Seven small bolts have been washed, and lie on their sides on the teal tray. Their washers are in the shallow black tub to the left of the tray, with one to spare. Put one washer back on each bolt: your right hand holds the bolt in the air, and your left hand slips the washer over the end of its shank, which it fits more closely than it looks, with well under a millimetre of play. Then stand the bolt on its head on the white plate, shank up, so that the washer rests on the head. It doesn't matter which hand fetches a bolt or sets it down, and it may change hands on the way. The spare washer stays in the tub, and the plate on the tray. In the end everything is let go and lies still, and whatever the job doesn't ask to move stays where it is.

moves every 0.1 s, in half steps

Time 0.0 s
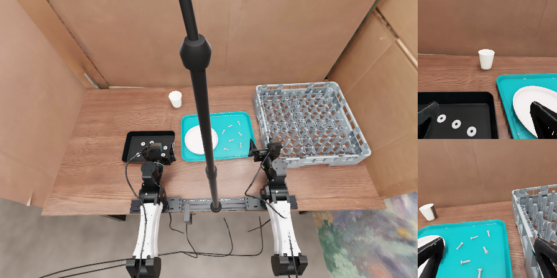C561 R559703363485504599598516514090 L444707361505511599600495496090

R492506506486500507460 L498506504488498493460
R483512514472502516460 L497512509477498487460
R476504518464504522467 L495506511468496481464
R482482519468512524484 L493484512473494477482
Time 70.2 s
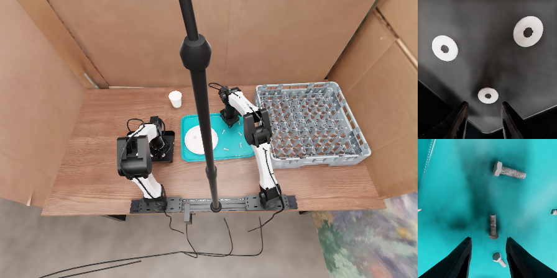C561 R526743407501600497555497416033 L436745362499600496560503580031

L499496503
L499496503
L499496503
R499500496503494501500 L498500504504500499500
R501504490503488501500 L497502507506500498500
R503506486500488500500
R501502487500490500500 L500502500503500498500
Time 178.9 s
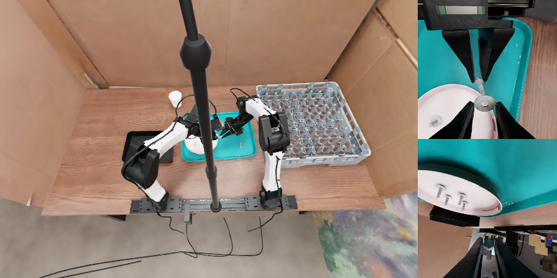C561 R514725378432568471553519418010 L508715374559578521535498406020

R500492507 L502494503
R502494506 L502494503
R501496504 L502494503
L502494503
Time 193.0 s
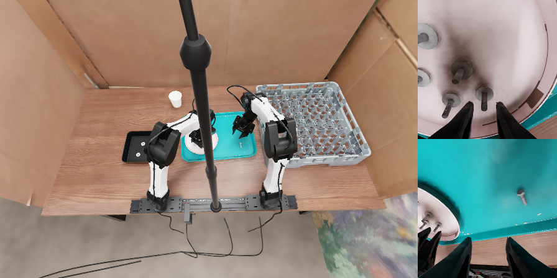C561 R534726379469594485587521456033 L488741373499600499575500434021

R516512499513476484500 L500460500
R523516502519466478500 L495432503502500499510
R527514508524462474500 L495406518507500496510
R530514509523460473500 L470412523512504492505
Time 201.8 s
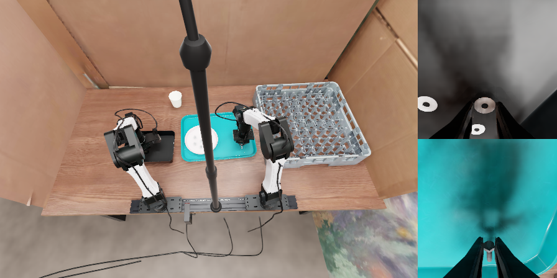C561 R543743376502600491600499503010 L413744368503600494550493414020

R467428527505530528491 L507382529518500502490
R470438523506528527491 L508400530518500502490
R469444518503528527491 L531414525518502498490
R466442518500528529491 L552422523516502492490
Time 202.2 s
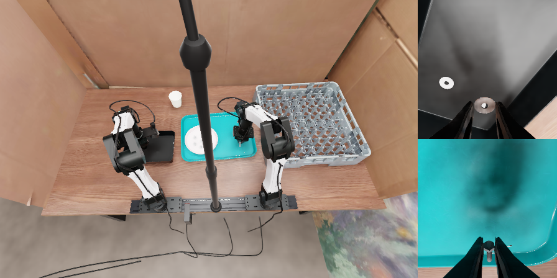C561 R540739376492599488599507490010 L415732369505600497550494413020

R467442520502528528491 L562424521515504490490
R466448521500530529491 L574430525520502487490
R465452516497530528491 L583438523520502484490
R465454516496528527491 L587446518518502483490
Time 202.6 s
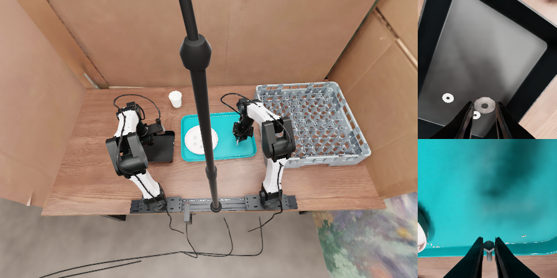C561 R537735377481597486596515476010 L426726371513599502547496412020

R464456515495530528491 L593452510515502480490
R463460513492530527491 L595458506513502479490
R466464513491528526491 L592462501511502481490
R461466514489528527491 L594464500513500479490
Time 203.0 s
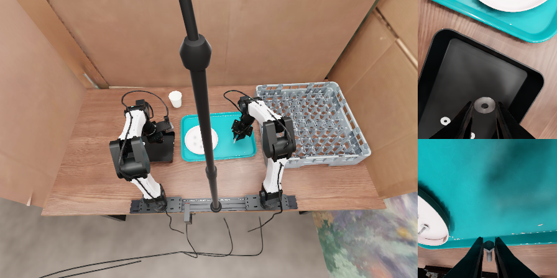C561 R533731377471594484590522463010 L439722372522597506543495410020

R461470514485530527491 L597464497512500478490
R463474510485528524491 L589464500513500479490
R462474511483528526491 L592462501512500478490
R460472512483528526491 L594464500512500478490
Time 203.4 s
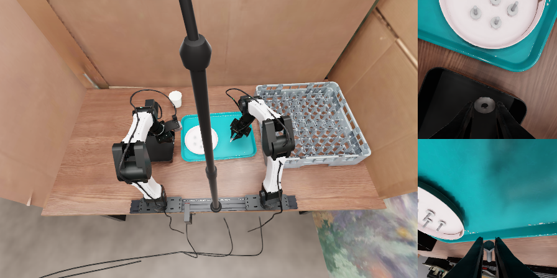C561 R528730377461590480583525449010 L452720373531595509541495409020

R463474513483526526491 L588464499512500478490
R463474513482528524491 L589464496512500478490
R460472512481528525491 L593462495512500478490
R463472513482526524491 L585464494508500480490
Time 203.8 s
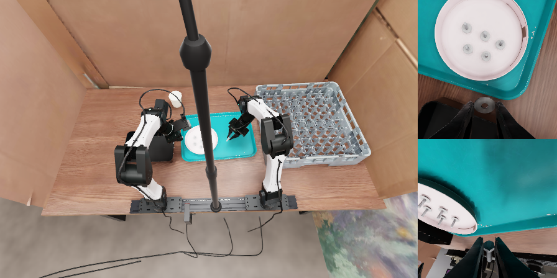C561 R524729377451584476574525437010 L466717373540591513538497408020

R462472511481526525491 L585462494507500478490
R459472511476528526491 L588464494509500477490
R463472513480524523491 L581464491508500480490
R461470514478524525491 L583464487508500480490
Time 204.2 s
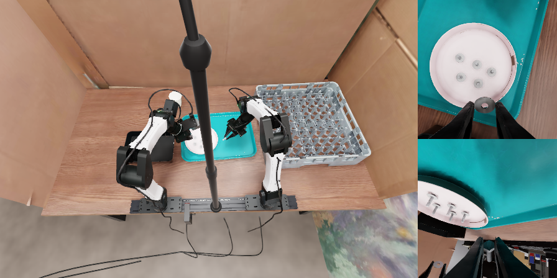C561 R520728377442577473564522426010 L478715374548586517536498407020

R460470512476526526491 L585462491510500479490
R462470511480522523491 L574466489507500481490
R472474512486516519491 L578472486505500482490
R479476512495510513491 L579476488504500485490
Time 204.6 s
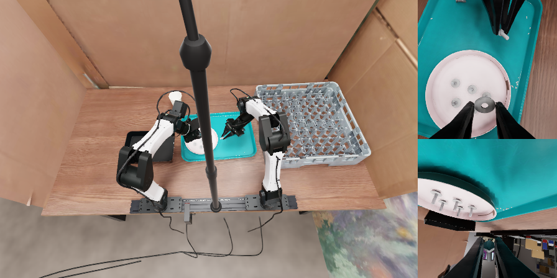C561 R516727377435570471556518419010 L490713375556581520534500406020

R485476513498506511491 L570478486503500486490
R486478512499504510491 L557486488499498491490
R487478513502504511491 L549496491498496494490
R488480511501502509491 L545500491
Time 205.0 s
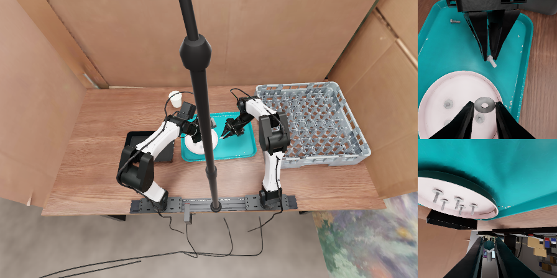C561 R516726378434569471555517418010 L500712374560577521533500406020

R490482509501502509491 L536508493
R489482512503502508491 L521508495497496502490
R489482512503502508491 L519508497
R489482512503502508491 L519504499
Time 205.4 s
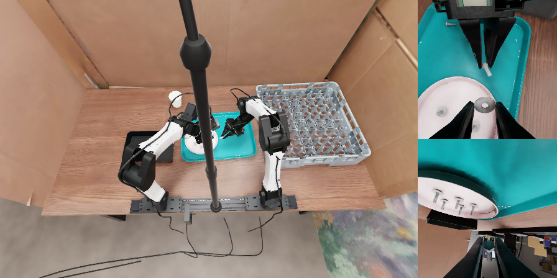C561 R516726377434569471554517418010 L503713373560577520533498406020

R489482512504502509491 L522504497
R489482512504502509491 L522504500
R491482511503502508491 L522502500
R491482511503502508491 L520502501
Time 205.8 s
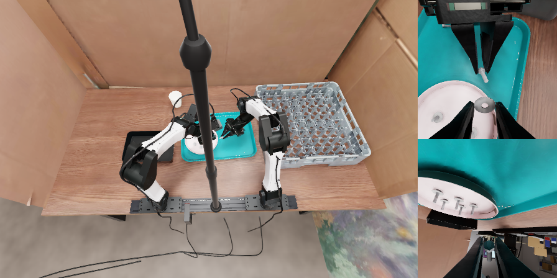C561 R516726377434569471554517418010 L506715373560577519533498406020

R489482512504502509491 L514498500
R489482512504502509491 L511494502
R491482511503502508491 L508494502
R491482511503502508491 L508492502
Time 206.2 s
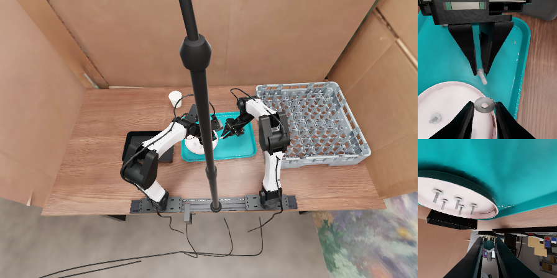C561 R516726377434569471554517418010 L507715373560578519534498406020

R489482512504502509491 L508492502
R491482511504502509491 L508492502
R491482511503502508491 L508494502
R491482511503502508491 L508492502
R489482512504502509491 L507492503
R489482512504502509491 L505492504
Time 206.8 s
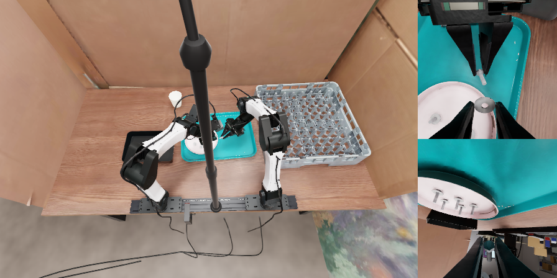C561 R516726377434569471554517418010 L507715373560578520534498406020

R491482511503502508491 L507492503
R491482511503502508491 L507492503
R491482511503502508491 L505492504
R489482512504502509491 L505492504
